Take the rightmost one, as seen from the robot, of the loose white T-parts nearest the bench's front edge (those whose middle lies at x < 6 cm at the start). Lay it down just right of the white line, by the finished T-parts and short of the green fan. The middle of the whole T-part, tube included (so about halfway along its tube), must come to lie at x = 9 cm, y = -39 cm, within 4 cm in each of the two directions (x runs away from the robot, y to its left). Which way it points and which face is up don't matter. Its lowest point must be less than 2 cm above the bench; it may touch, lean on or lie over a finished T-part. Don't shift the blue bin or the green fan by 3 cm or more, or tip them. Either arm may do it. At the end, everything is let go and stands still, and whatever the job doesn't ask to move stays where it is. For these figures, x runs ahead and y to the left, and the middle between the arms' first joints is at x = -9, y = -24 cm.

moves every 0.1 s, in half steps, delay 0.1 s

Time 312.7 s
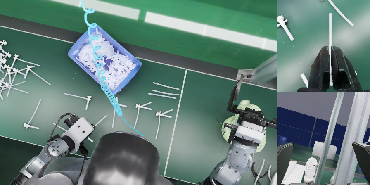C580 R561649282518454587592476468082e539702212 L460728262552574543566497425003e415673208

L504472507
L506486507
L507490502
L507490502
L507490504
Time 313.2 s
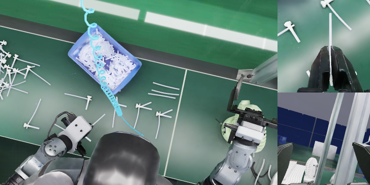C580 R561649282518454587592476468082e539702212 L459725262551574543567498425003e414670209

L509490502
L509490502
L509492502
L509492502
L508492500
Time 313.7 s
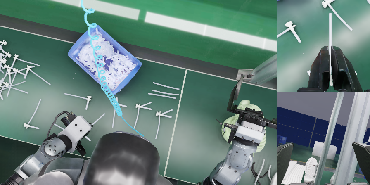C580 R561649282518454587592476468082e539702212 L459725263551574544567498425003e414669209

L508492500
L508492500
L508492500
L508492500
L508492500
L509492502
L510492499
L510494499
L510494499
L510494499
L509492502
L507492502
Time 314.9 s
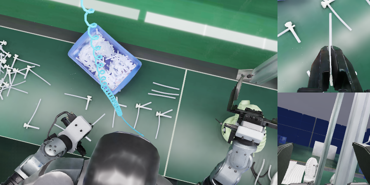C580 R561649282518454587592476468082e539702212 L459725263551574544567498425003e413669209

L507492502
L509492502
L508494500
L508494500
L508494498
L508494498
L524494504500506498498
L537492509500510498498
L569490513498520499498
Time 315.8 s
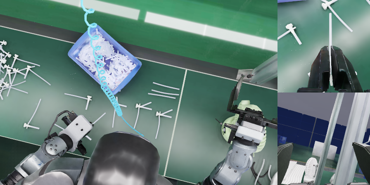C580 R561649282518454587592476468082e539702212 L461725264552575542563500422003e412670218

L589488516498524499498
L606492512492538502498
L607504499483544506498e552600623
L608518478476556512498
L595530476479564522498
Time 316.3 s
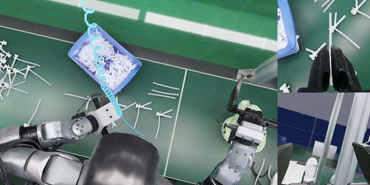C580 R561649282518454587592476468082e539702212 L485719272565570531540503409003e414677249

L581540496485556529498
L578552530486542535498
L581562549485520539498
L590560551489506536498
L593556540489488530498
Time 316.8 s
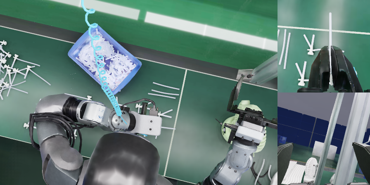C580 R561649282518454587592476468082e539702212 L514716260567574488480502402003e444688271

L595552531492474527498
L586556529494468524498
L577560528494468524498e591496485
L555576537494470526498
L547582539496470524498
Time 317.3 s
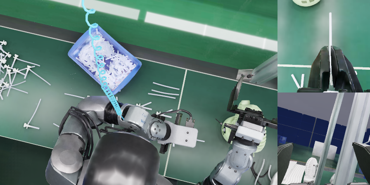C580 R561649282518454587592476468082e539702212 L534718252565575485478500402003e466691270

L524586552498470523498
L511584559500472523498
L497578567500472523498
L494570566502474522498
L492560566501474520498
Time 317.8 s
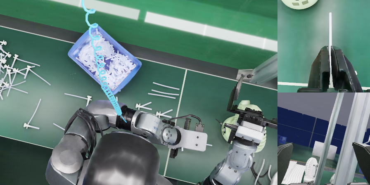C580 R561649282518454587592476468082e539702212 L539725250564575486480498402003e470691268

L491554568502474522498
L491550568502474522498
L489550571502474522498
L489550569502474522498
L489548569502474522498
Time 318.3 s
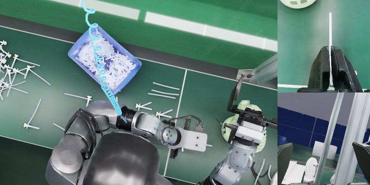C580 R561649282518454587592476468082e539702212 L539726250564575485480498402003e470692268

L490546565501474520498
L490542556501478518498
L487540547500482516498
L489534538502484514498
L490526527501488510498
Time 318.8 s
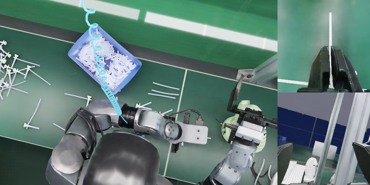C580 R561649282518454587592476468082e539702212 L539729256561579490487498401003e471691268

L491522521500490508498
L493514514500494506498
L494510508
L497504505
hold
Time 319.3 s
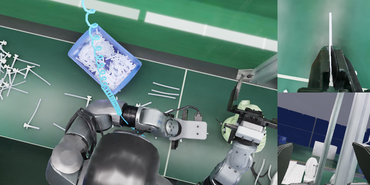C580 R561649282518454587592476468082e539702212 L538732258559581493491498400003e471691268

hold
L500500500500500500514
L500500500500500500512
L500500500500500500508
hold
hold
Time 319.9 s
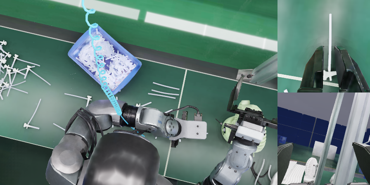C580 R561649282518454587592476468082e539702212 L538732258558581493491498400014e471691268

hold
L500490500
L498478500
L487454499499500496511
L479436497498502490511
L468432496498502484519
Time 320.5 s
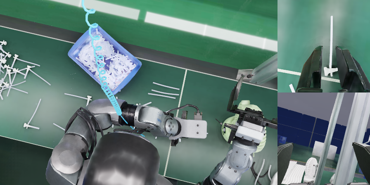C580 R561649282518454587592476468082e539702212 L536727259559580494492498400021e470690269

L460440496497502482514
L466454494497502486521
L476466494498504490514
L488482493499504494508
L495492495e492492508
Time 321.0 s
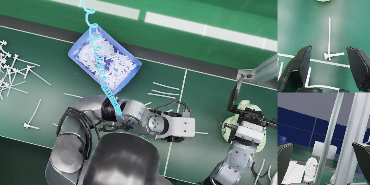C580 R561649282518454587592476468082e539702212 L530717260566575493492498400049e463691271

L499498494e498492507
L500498494
L499502496
hold
hold
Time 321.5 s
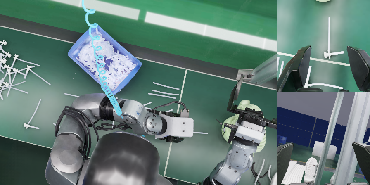C580 R561649282518454587592476468082e539702212 L529717259567574493491498400050e461690272

hold
hold
hold
L501492520500502500500
L503488543500504500500
L503482567500506502500
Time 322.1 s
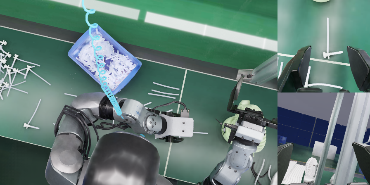C580 R561649282518454587592476468082e539702212 L529716261566574490489497401050e461688274

L506480579500508500500
L504484565500508500500
L504490548
L504496524
L502498516
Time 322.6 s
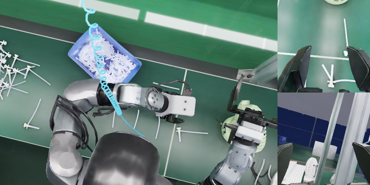C580 R561649282518454587592476468082e539702212 L530713273566574487484497401050e459680278

L500498508
L500498508
L500498508
L501498506
L501498506
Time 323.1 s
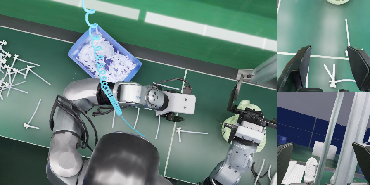C580 R561649282518454587592476468082e539702212 L530713273566574487484497401050e459679279

L501498504
hold
hold
hold
hold
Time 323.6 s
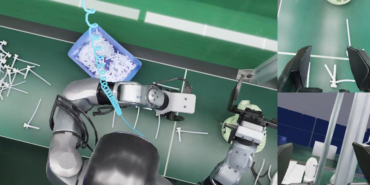C580 R561649282518454587592476468082e539702212 L530713274566574487484497401050e459679279

hold
hold
hold
hold
hold
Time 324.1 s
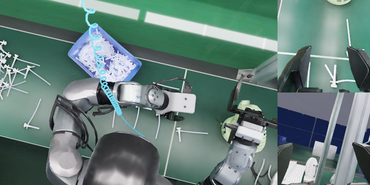C580 R561649282518454587592476468082e539702212 L530713274566574487484497401050e459679279

hold
hold
hold
hold
hold
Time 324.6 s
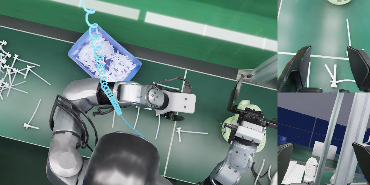C580 R561649282518454587592476468082e539702212 L530713274566574487484497401050e459679279

done
